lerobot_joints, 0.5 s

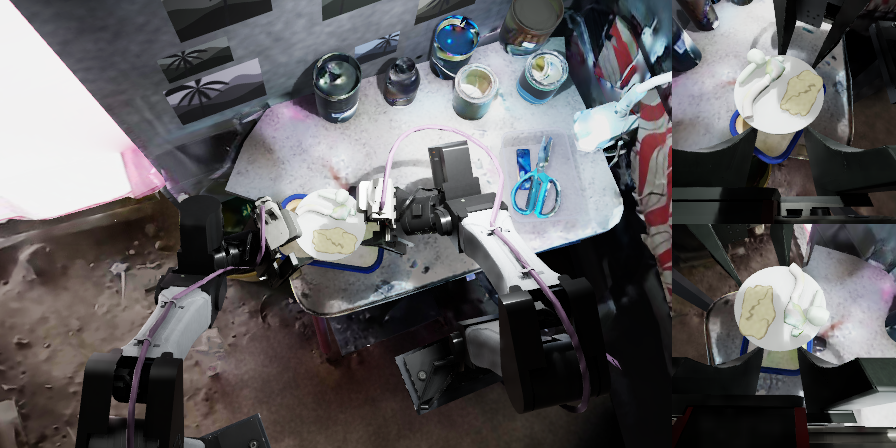R joints -10 79 30 -20 -58 -66, 251 -145 50, 34 80 -50, 92 -38 2, 49. L joints -26 99 41 16 54 36, 270 -38 48, 3 -92 -40, -100 -5 3, 67. Camera 48 -14 1051, 22 -9 -97, -37 -93 0
{"right_j1.pos": -9.9, "right_j2.pos": 78.8, "right_j3.pos": 30.2, "right_j4.pos": -19.8, "right_j5.pos": -57.8, "right_j6.pos": -65.9, "right_grip.pos": 56, "left_j1.pos": -25.8, "left_j2.pos": 99.4, "left_j3.pos": 40.5, "left_j4.pos": 15.6, "left_j5.pos": 54.4, "left_j6.pos": 35.5, "left_grip.pos": 77}

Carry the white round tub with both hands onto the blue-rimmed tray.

{"right_j1.pos": -10.1, "right_j2.pos": 79.0, "right_j3.pos": 30.1, "right_j4.pos": -18.0, "right_j5.pos": -57.5, "right_j6.pos": -65.2, "right_grip.pos": 60, "left_j1.pos": -24.9, "left_j2.pos": 102.2, "left_j3.pos": 40.4, "left_j4.pos": 14.9, "left_j5.pos": 54.9, "left_j6.pos": 36.2, "left_grip.pos": 78}
